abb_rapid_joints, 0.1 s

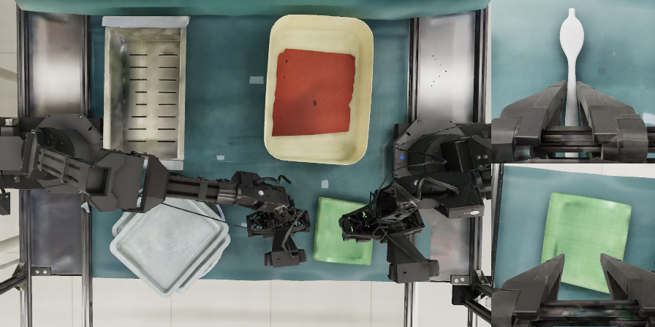R joints 14 -21 48 41 63 -101, -174 -266 157, -58 -4 -81, -10 99 3, 37. L joints -10 50 -24 -40 60 93, -205 -78 15, -57 -6 -82, -11 99 0, 6. Camera 3 -3 859, -2 1 -100, 2 -100 -1
T_ROB_R: MoveAbsJ [14.2,-21.2,47.7,41.0,62.9,-100.7], vmax, fine, tool0;
T_ROB_R: g_MoveTo 36.8;
T_ROB_L: MoveAbsJ [-9.5,49.9,-23.8,-39.8,60.4,93.4], vmax, fine, tool0;
T_ROB_L: g_MoveTo 6.5;

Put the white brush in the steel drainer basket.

T_ROB_R: g_MoveTo 38.0;
T_ROB_L: MoveAbsJ [-8.7,46.9,-23.9,-38.6,63.4,91.2], vmax, fine, tool0;
T_ROB_L: g_MoveTo 0.0;
